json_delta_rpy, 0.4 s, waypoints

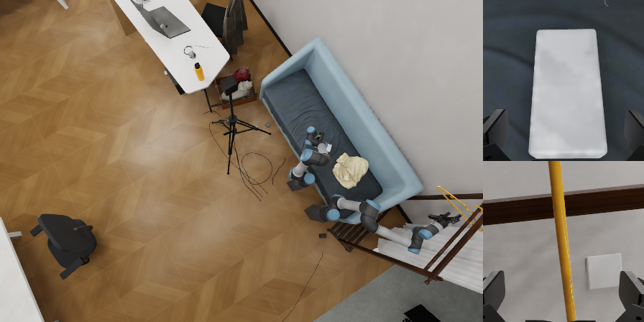R 642 -560 1251, 100 3 5, -5 -10 99, 85. L 374 479 599, 39 -50 -78, -79 -61 0, 85. Camera -713 368 3077, 9 15 -98, 86 -52 0

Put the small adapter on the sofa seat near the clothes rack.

{"right": {"position": {"x": -140.8, "y": -6.1, "z": -112.2}, "rotation": {"roll": 12.2, "pitch": 20.3, "yaw": -21.3}}, "left": {"position": {"x": 0.2, "y": 0.2, "z": 0.2}}}
